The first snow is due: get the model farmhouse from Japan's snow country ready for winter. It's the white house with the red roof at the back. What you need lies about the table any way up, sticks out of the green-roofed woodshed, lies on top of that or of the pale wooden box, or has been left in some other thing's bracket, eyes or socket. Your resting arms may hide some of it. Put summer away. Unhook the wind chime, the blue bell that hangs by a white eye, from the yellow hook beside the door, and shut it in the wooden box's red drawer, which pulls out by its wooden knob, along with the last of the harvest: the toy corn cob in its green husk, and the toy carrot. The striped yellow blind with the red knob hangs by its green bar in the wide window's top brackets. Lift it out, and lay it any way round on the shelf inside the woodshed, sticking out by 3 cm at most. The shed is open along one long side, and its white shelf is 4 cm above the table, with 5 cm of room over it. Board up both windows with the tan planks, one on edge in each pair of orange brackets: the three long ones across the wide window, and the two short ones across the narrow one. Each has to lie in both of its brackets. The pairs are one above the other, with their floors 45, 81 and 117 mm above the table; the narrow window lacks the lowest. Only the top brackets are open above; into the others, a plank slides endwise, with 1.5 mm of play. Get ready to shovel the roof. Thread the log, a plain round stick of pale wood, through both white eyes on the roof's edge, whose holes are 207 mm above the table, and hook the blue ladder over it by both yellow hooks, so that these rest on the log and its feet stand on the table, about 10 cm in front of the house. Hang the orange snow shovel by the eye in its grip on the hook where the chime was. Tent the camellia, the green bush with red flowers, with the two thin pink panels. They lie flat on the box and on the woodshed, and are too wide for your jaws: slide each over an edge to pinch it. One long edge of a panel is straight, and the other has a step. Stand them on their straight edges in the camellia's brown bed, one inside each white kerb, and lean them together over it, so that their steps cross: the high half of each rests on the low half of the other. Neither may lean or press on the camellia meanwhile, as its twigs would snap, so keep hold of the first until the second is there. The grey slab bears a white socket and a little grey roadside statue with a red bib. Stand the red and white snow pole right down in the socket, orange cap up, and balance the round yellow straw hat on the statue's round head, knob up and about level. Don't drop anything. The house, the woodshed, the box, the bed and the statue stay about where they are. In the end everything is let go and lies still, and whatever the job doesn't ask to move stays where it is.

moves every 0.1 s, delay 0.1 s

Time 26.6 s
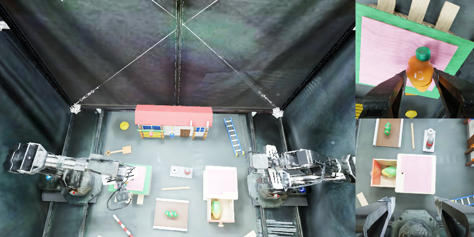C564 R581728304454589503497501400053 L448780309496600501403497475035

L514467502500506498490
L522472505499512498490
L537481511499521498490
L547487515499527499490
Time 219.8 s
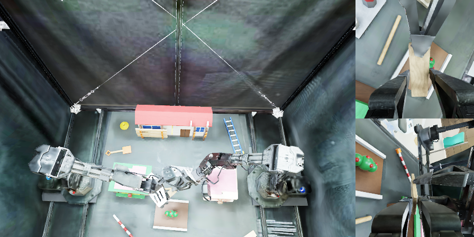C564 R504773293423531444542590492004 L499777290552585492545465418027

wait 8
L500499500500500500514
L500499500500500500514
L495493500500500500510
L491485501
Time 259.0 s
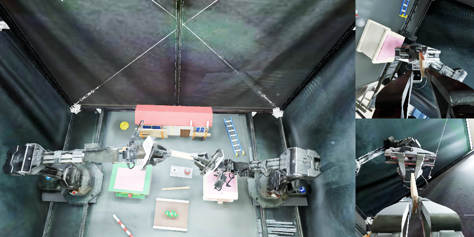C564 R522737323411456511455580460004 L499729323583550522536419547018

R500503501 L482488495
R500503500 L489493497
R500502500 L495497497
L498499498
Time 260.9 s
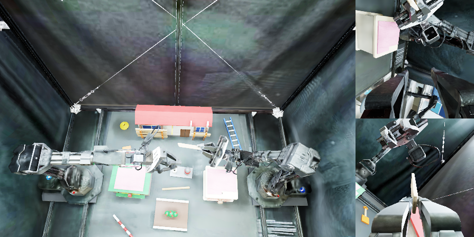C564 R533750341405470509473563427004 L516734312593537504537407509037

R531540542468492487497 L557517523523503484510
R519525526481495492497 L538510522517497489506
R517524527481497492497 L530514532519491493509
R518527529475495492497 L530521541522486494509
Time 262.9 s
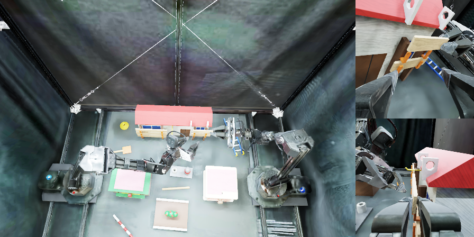C564 R550771365400499510490504401004 L530776358568518571569451446063

L501494504
L500496503
L501497501
L500497501
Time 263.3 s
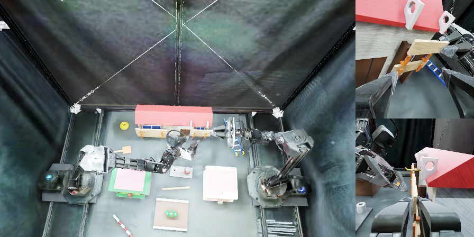C564 R550771365400499510490504401004 L530775359568517572569451447063

hold
L501498499
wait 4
R501501502
R501503505501499499497
R502502507
R502502507
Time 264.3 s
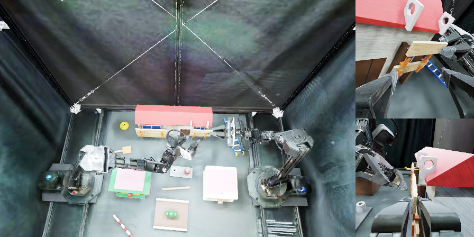C564 R550772366400499509491505401004 L530775359568517572569451447063

R501502505
R501501503
hold
hold
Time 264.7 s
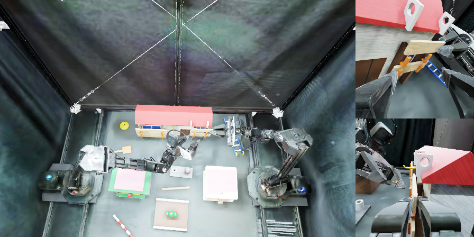C564 R550772367400500509491505401004 L530775359568517572569451447063

hold
R500502501
R500505501
R500507501
R500508501
R500509501
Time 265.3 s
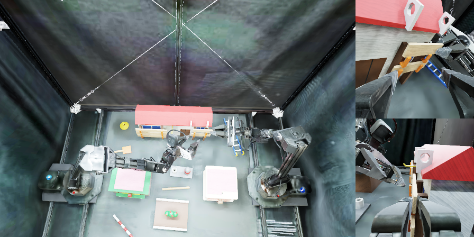C564 R550775367400500509491505400004 L530775359568517572569451447063

R500510500
R500510500
R500509500
R500506500
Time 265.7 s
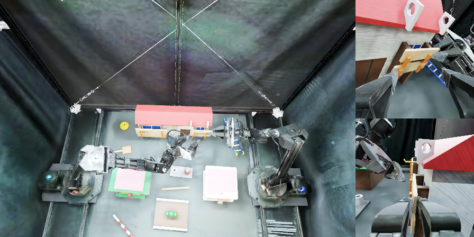C564 R550778367400499509491505401004 L530775359568517572569451447063

R500503500
hold
hold
hold
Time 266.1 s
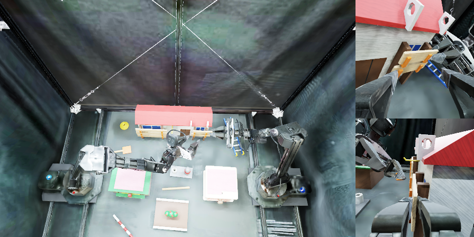C564 R550779367400499509491505401004 L530775359568517572569451447063

R500500500500500500514 L507499489499507501500
R500500500500500500513 L514498478497513503500
R509500500500500500510 L520498458495523506495
R518500499 L523498444494529508495
R525498498501502498500 L517501433494533512493
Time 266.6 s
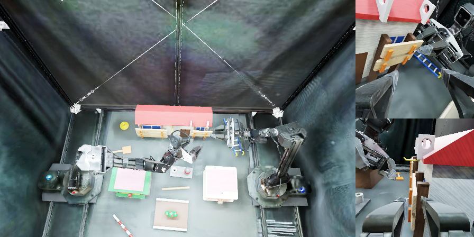C564 R553779367400499509491506401016 L537774348581524554558451435059

R526496495502503496500 L510505428494534515500
R514491491506507490500 L498507428496534517494
R502488490510512484500 L489509431497534519500
R496489489512517479500 L477511435499532522494
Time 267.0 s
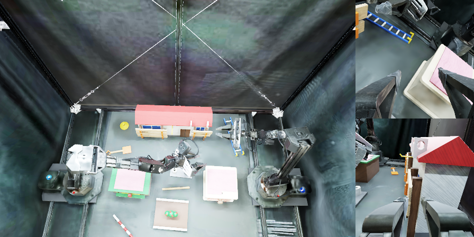C564 R559776367402509519482514403016 L539774325589542517536456418052

R497493489512521477500 L467513441501531523500
R502499490509523475522 L456514449503528526494
R505504491507523473522 L448516456505527527500
R507505486502520472513 L439515467507525529493
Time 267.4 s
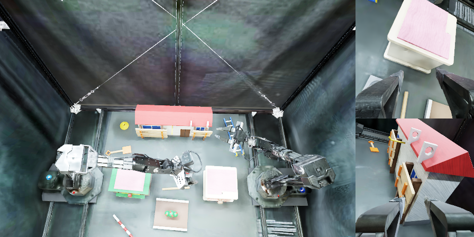C564 R558774365417532546466536413037 L527777307575566488516466407045

R508504480497518472500 L433514476508523530495
R510503474492513475500 L427512488510519531495
R508498470490509478500 L425508496511517531500
R512497458484506477500 L424503506512514531500
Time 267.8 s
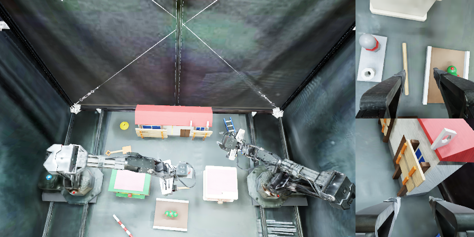C564 R562776356440558556465543417038 L504780302543588482500480402038

R515498447478505475500 L424500512513511531500
R520499438475502474500 L434497515513507527500
R524499435475500473500 L443495515512505523500
R528498435476497473500 L457497511508503518500
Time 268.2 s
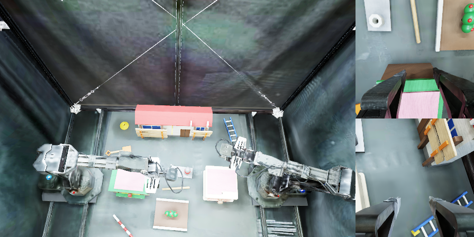C564 R569776337466586537472528408038 L482777307513599494492495400038

R530497435476494473500 L468498508506501513500
R527495443479492477500 L481502503503500509500
R524494451482491480500 L490504499501499505500
R517494465487492485500 L495506497499499503500
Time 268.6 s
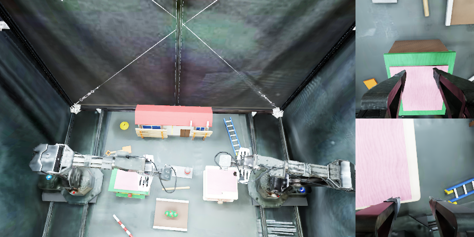C564 R579776316491599510486509401038 L475775310504600500490500400038

R511494475491493489500 L496505497
R505496487495496495500 L496506497
R501497494498498498500 L496506497
R499498498 L497505497
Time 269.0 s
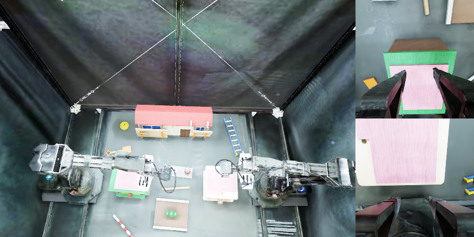C564 R582775310499600501491501400038 L475776310503600499491500400038

R498498499 L498504498
R498498500 L499504499
R498498500 L499503499
R498498500 L500502499
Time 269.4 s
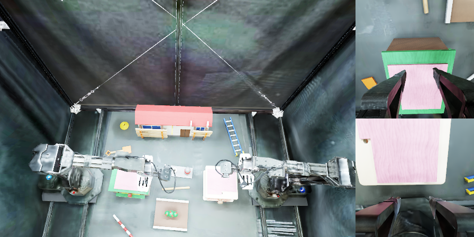C564 R582775310499600501491501400038 L474776309502600499491499400038

hold
hold
hold
hold
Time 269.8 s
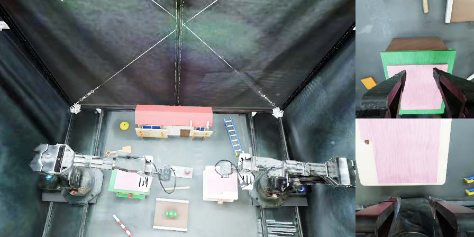C564 R582774310499600502492502400038 L474777309502600499491499400038

hold
R499507500 L501507500
R498514501 L501514499
R498519501 L501518499
R501522500 L500518500
R502518500 L501514500
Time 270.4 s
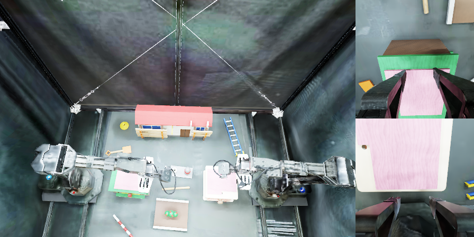C564 R580778310498600502492502400038 L474782309502600499491499400038

R504515500 L500511500
R504513500 L500509500
R505512499 L500508500
R504509499 L500505500
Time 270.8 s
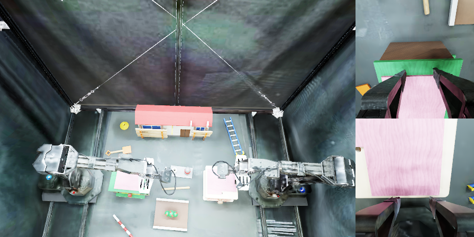C564 R579782310498600502492502400038 L474785309502600499491499400038

R505507500 L500503501
R504505500
R505505500
R505505499
R505505499
R504505499
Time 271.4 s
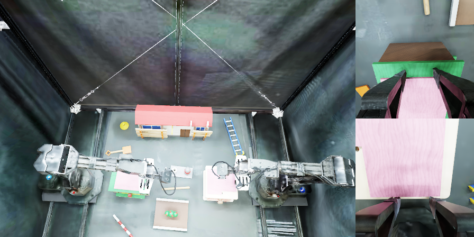C564 R580782310498600502492502400038 L475786309502600499491499400038

R503504500
R502503499
R502503499
R502502499
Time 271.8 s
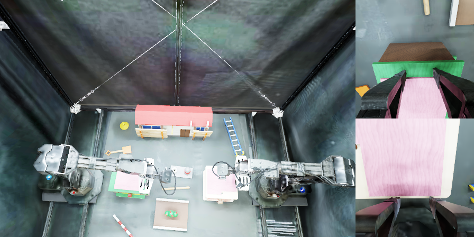C564 R580783310498600502492502400038 L475786309502600499491499400038

R502502500
R501502500
R501502499
R501501500
R501499500 L500498501
R501498500 L500497500
R500499500 L497497500
R498499500 L494497500
R492498501500497500500 L488497501
R487499503500495500500 L483497502
R481499504500493500500 L481497502
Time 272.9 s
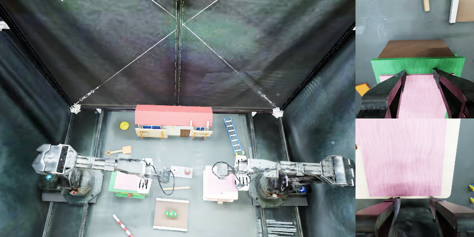C564 R579783310500600502494502400038 L471786309502600499491499400038

R477498504500492501500 L479498503
R477498504500493501500 L478498503
R478498504500493501500 L478499503
R500500500500500500500 L500500500
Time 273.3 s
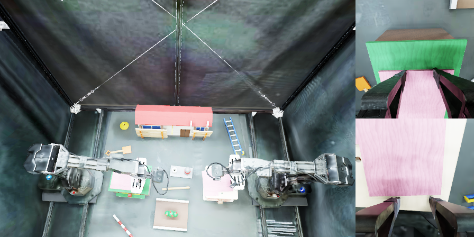C564 R574783311500600502503502400038 L465785309503600499491499400038

R500500500500500500500 L500500500
R508501499
R507501499
R506500499
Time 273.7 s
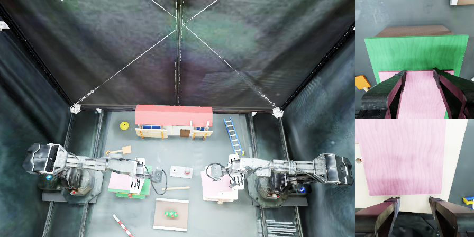C564 R574783311500600502503502400038 L465785309502600499491499400038

R503500499
R503500499
R503500500
R503500500
R502500499
hold
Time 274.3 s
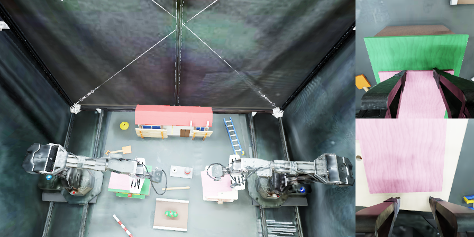C564 R575783311500600502503502400038 L465785309502600499491499400038

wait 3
R500499500
hold
R500498500 L496499501
R500497500 L492499501
R493498501500498501500 L487500502500501499500
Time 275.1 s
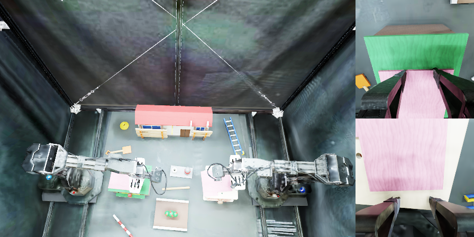C564 R576783311501600501503501400038 L464785309502600499491499400038

R486498501500497502500 L485501502
R481498501500495502500 L486501502
R478498502500494503500 L487502503
R479498501500494503500 L489502502
